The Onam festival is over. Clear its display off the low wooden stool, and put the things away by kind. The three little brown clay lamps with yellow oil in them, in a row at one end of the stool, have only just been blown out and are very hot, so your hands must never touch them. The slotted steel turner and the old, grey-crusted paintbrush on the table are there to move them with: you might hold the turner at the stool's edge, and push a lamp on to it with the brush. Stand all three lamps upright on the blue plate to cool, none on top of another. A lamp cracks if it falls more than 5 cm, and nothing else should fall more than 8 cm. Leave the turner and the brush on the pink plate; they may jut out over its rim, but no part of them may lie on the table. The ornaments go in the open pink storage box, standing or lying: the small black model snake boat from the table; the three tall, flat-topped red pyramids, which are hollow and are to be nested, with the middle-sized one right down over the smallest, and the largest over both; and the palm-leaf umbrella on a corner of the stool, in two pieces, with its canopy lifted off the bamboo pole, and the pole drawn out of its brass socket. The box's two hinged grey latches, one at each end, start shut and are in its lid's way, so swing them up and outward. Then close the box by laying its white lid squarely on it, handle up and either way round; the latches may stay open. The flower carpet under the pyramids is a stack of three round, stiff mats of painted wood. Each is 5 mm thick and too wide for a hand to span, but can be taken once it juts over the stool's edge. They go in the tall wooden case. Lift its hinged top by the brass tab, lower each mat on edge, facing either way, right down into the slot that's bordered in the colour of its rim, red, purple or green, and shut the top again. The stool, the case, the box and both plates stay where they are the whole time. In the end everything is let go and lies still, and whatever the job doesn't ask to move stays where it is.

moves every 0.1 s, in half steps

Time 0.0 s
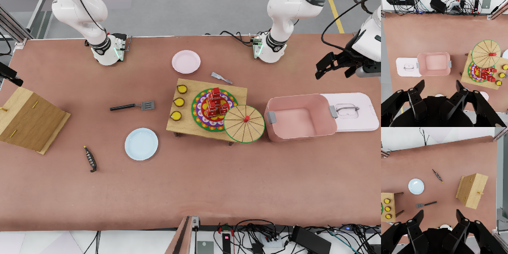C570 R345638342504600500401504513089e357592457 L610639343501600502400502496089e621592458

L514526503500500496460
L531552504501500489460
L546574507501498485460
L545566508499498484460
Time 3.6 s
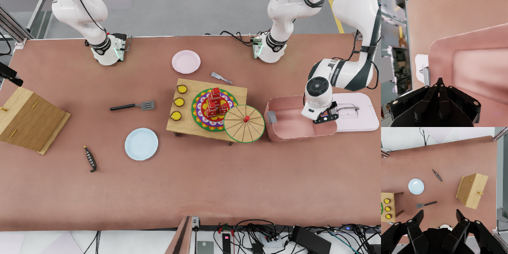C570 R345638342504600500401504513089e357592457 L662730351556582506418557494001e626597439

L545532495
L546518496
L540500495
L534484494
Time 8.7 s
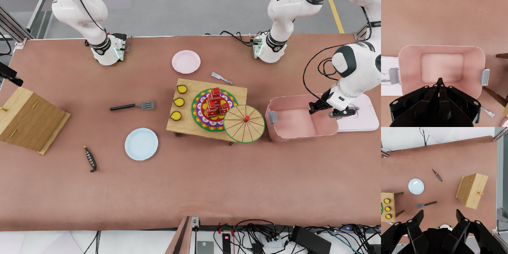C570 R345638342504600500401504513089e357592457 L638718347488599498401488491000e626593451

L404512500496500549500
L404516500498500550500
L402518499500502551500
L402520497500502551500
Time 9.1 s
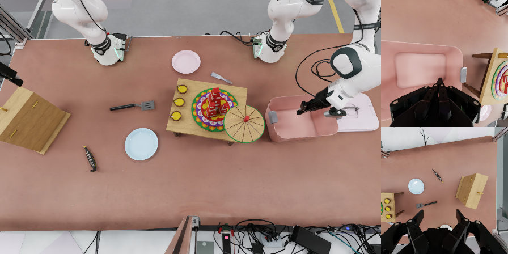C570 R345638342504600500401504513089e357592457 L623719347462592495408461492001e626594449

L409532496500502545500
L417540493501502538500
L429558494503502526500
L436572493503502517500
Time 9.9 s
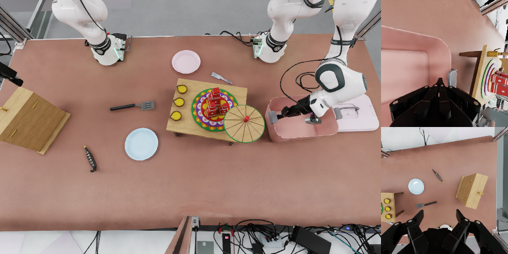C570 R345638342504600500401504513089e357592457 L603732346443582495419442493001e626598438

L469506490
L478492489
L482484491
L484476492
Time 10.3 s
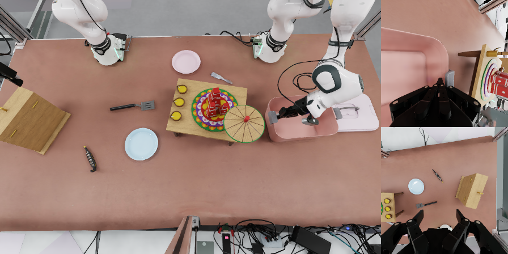C570 R345638342504600500401504513089e357592457 L601732346443582495418442494001e625598437

L474468494
L466458497
L453456497
L445456500
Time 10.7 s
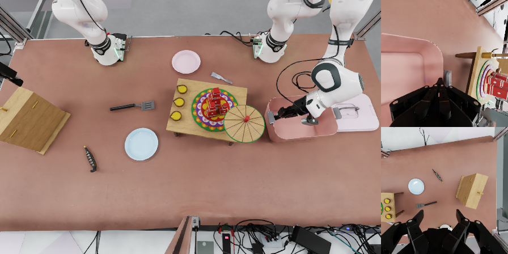C570 R345638342504600500401504513089e357592457 L597728344443582494419442494001e624597439

L443458503
L448460506
L472438507
L494416508
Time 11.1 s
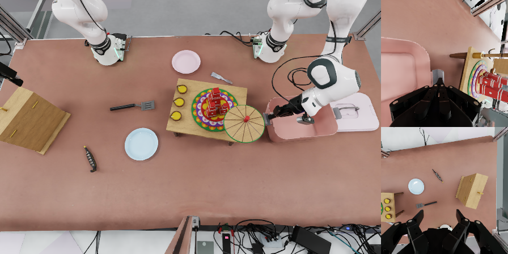C570 R345638342504600500401504513089e357592457 L590722343442581494419442494001e623596443

L506428510
L513452515
L514478518506500496500
L515498519507502495500
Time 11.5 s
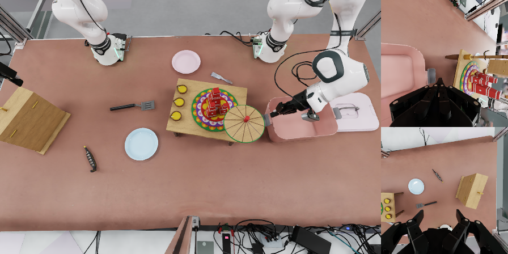C570 R345638342504600500401504513089e357592457 L589713342441580492420440494001e623594447

L515506520507502495500
L515506520507502495500
L512504517506500496500
L508502511
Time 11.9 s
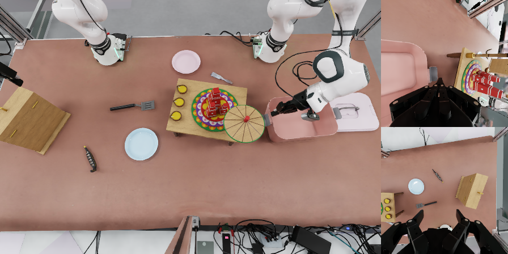C570 R345638342504600500401504513089e357592457 L591714344442582495419442493001e623594448

L504500506
L501498503
L499496502
L499496502
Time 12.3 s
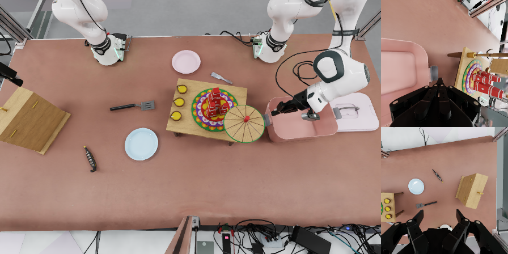C570 R345638342504600500401504513089e357592457 L591714344443582495419442492001e623594448

hold
hold
hold
hold
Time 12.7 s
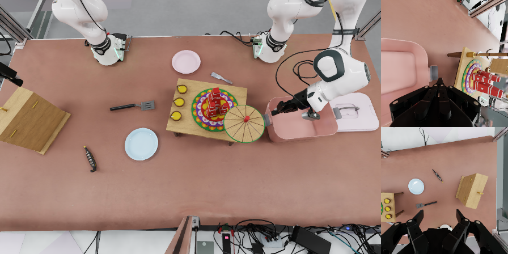C570 R345638342504600500401504513089e357592457 L591714345443582495419442493001e623594449

hold
hold
L490456493500504491540
L483410489497508483540
L470364483496510476540
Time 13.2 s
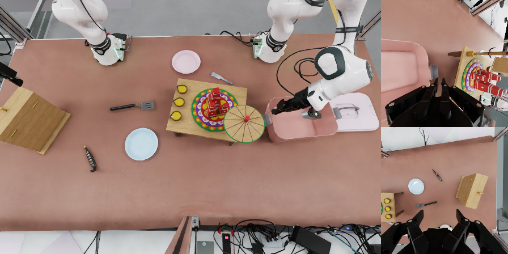C570 R345638342504600500401504513089e357592457 L592709345447585497415447494021e623593451

L461338479494512475534
L457332479493512472521
L460338478493512472508
L459348474495512473500
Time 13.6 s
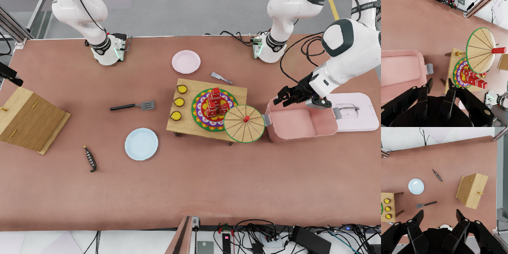C570 R345638342504600500401504513089e357592457 L587684344461592497408461500048e621592461

L459356469497514474500
L451368463497514474500
L441378456498514472500
L423416447499514475500
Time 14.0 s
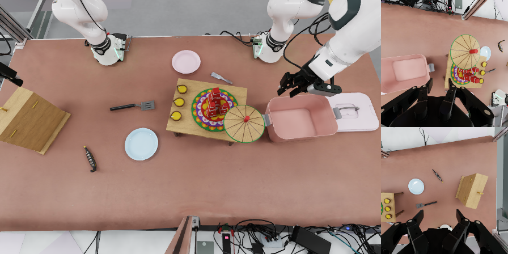C570 R345638342504600500401504513089e357592457 L583662342476597496403476506048e619592463

L406452437502514479500
L399486429503514484500
L394508421505514485500
L393516419507512486500
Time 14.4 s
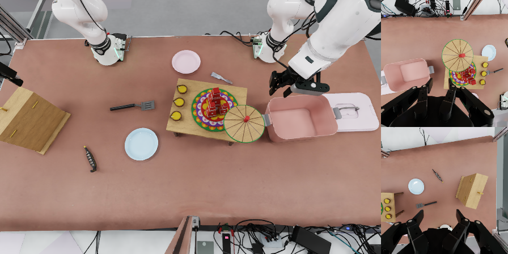C570 R345638342504600500401504513089e357592457 L572656337487599496401488511048e617593454

L394514421506512487500
L410510434504510491500
L418508440505510494500
L427506449504508495500
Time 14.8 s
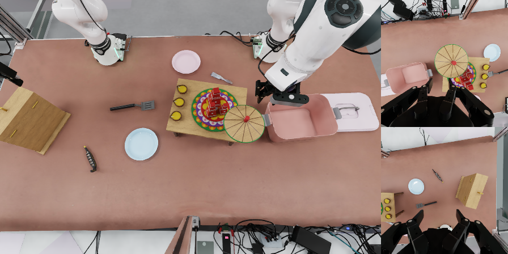C570 R345638342504600500401504513089e357592457 L562657331494600498401495514048e613597442

L433506454504508495500
L436508458502508496500
L441510462504508497500
L445512467504506497500
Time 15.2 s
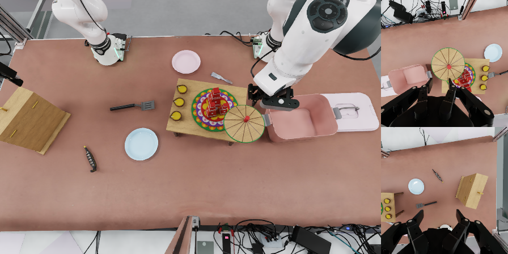C570 R345638342504600500401504513089e357592457 L556656327498600498401498516048e611600435

L450514469503506499500
L452514470503506499500
L454514471504506500500
L455514474504506500500
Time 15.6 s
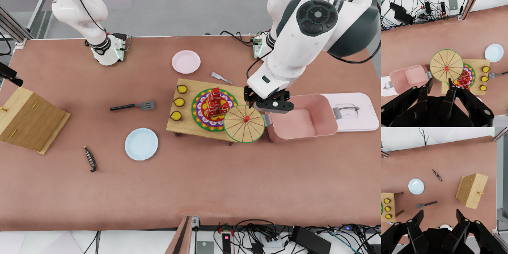C570 R345638342504600500401504513089e357592457 L554656326500600499401501516048e609602431

L457516475504506502500
L462518477504506502500
L467518482503504504500
L470516483
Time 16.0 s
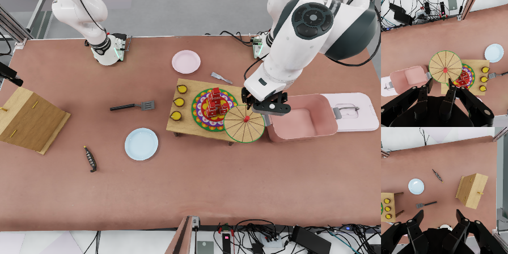C570 R345638342504600500401504513089e357592457 L552656325501600499401501517048e607603429

L471516486
L471516486503506504500
L473516487
L481512489
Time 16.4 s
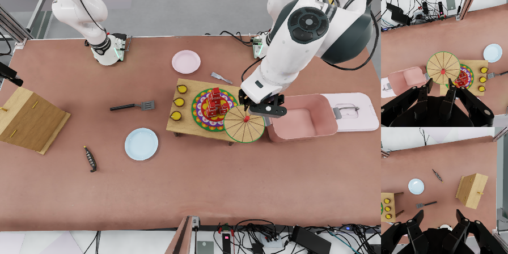C570 R345638342504600500401504513089e357592457 L549658324500600500402500518048e607605427

L490506493
hold
L502494501
L505492504
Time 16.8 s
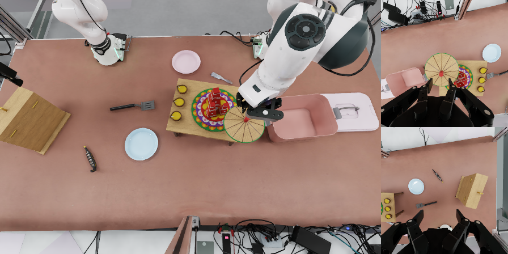C570 R345638342504600500401504513089e357592457 L548658322499600501402499518048e606606425

L505496504
L505498504
L504500506
L504500506
L504500506
L504500506
L504500506
L504502506
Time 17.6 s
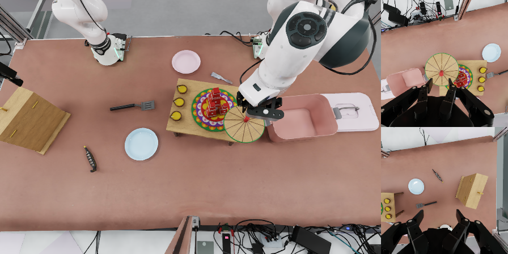C570 R345638342504600500401504513089e357592457 L548658322499600500402499519048e606606425

L503502504
hold
hold
hold
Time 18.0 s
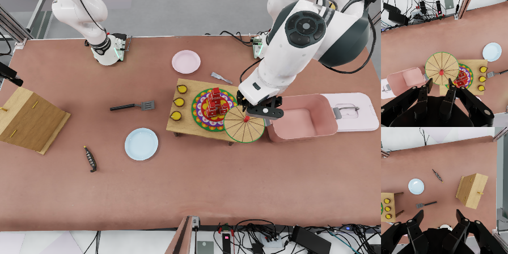C570 R345638342504600500401504513089e357592457 L549658323500600501402500519048e606606426

L502500496
L500500496
L500522491
L500540487
L501554485
